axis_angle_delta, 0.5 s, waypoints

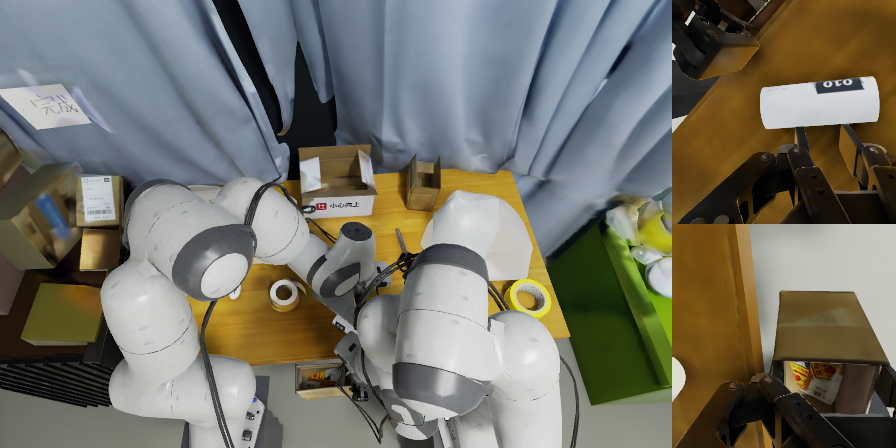R 86 -12 -27, 8 19 -98, -99 -5 -9, 67. L 231 -13 26, -26 0 -97, 64 75 -17, 30. Camera -120 28 1127, 51 0 -86, 1 -100 0

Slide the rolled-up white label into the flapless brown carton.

right position: -0.1 0.0 0.0; rotation: -0.02 0.33 -0.94 0.1; gripper: 6.6
left position: -0.2 0.3 0.4; rotation: -0.20 0.52 -0.83 1.1; gripper: 3.0
